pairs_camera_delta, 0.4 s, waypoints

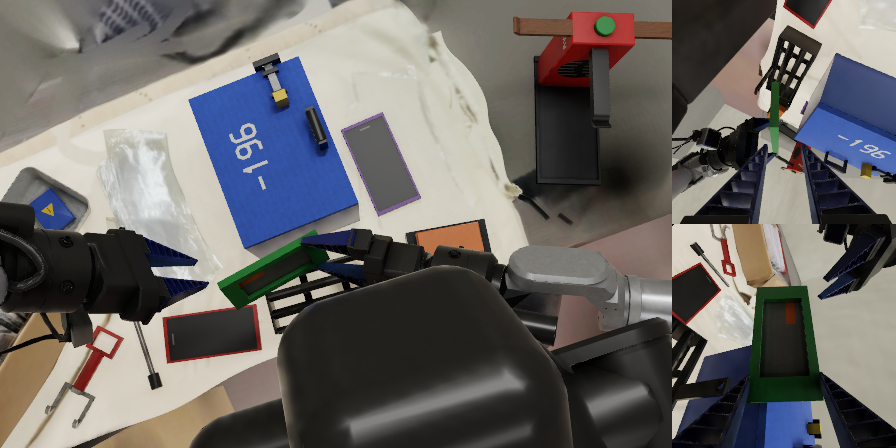R -29 42 919, -95 -9 29, -21 -49 -85, 70. L -176 63 864, 66 11 74, -47 -71 52, 36. Camera 1110, 0 -17 -99

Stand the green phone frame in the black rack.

R: position x=+0 y=+0 z=+0 grip=-41 | L: position x=+8 y=+3 z=-5 rotation rx=+0.3 ry=+1.4 rz=+1.7 grip=-1
